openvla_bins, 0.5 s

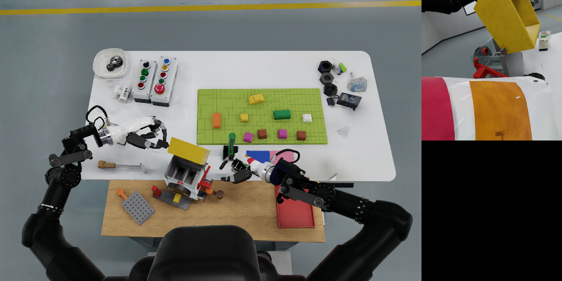R 35 104 1072, -97 20 13, -7 -74 67, 34, tips -71 110 181, -80 172 201, -69 120 145, -87 120 134, -108 124 127. L -145 9 1019, 82 57 -5, 52 -72 46, 17, tips -1 144 170, 5 186 182, 17 144 132, 32 153 122, 53 161 116. Camera 1207, -2 -41 -91

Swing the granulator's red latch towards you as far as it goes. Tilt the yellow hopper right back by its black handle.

134 108 127 146 131 103 113 128 127 128 128 128 128 128 128 128 128 128 128 128 128 128 136 110 138 128 128 128 13 128 128 128 128 128 128 128 128 128 128 128 128 128 128 128
